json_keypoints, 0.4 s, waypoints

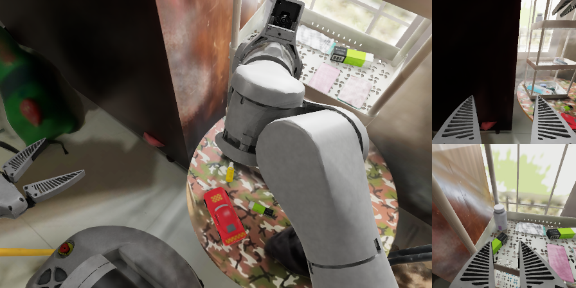R 731 -33 563, 75 32 -58, 34 -94 -8, 52. L 341 255 349, 93 -2 -36, -2 -100 1, 119. Camera 329 -198 1019, 34 25 -90, 59 -81 0
{"right": {"points": [640.9, -71.0, 632.9, 718.7, 1.0, 566.1, 743.0, -66.8, 560.4]}, "left": {"points": [229.1, 257.9, 391.1, 339.8, 185.9, 349.0, 342.8, 324.5, 348.0]}}

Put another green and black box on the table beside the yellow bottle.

{"right": {"points": [680.7, -36.4, 598.1, 759.5, 35.3, 532.1, 783.1, -32.4, 525.9]}}
